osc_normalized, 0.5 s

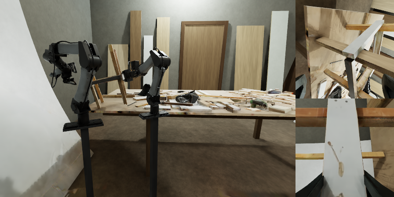R 393 -112 255, 90 40 -18, -10 -22 -97, 45. L 246 262 265, 65 -47 -60, 64 -10 76, 98. Camera -889 233 333, 89 -41 -20, -42 -91 1

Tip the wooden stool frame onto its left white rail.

[0.024, 0.096, 0.167, -0.123, 0.011, -0.001, 0.99, 0.000, 0.000, 0.000, 0.000, 0.000, 0.000, -1.00]
